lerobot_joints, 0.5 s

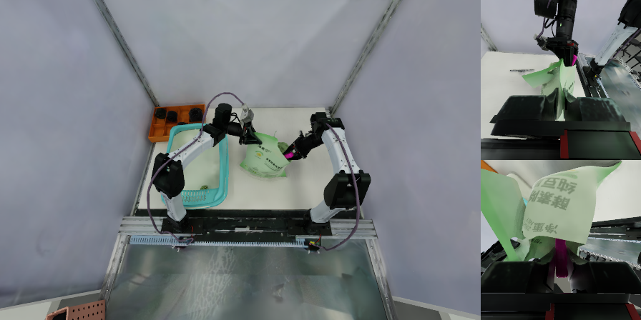R joints 1 93 87 -81 -36 45, 269 -182 229, 5 60 -80, -67 -57 -47, 20. L joints -31 106 88 -3 67 10, 323 -66 278, -16 -98 -13, -98 14 17, 10. Camera -162 -7 970, 49 3 -87, 2 -100 -3
{"right_j1.pos": 1.1, "right_j2.pos": 92.7, "right_j3.pos": 87.1, "right_j4.pos": -80.6, "right_j5.pos": -36.2, "right_j6.pos": 45.1, "right_grip.pos": 23, "left_j1.pos": -30.9, "left_j2.pos": 105.8, "left_j3.pos": 88.0, "left_j4.pos": -3.0, "left_j5.pos": 67.4, "left_j6.pos": 9.7, "left_grip.pos": 12}

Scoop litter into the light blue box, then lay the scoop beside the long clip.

{"right_j1.pos": 3.5, "right_j2.pos": 94.4, "right_j3.pos": 89.2, "right_j4.pos": -78.7, "right_j5.pos": -33.3, "right_j6.pos": 33.1, "right_grip.pos": 0, "left_j1.pos": -31.4, "left_j2.pos": 106.3, "left_j3.pos": 88.4, "left_j4.pos": -2.3, "left_j5.pos": 65.5, "left_j6.pos": 11.4, "left_grip.pos": 0}
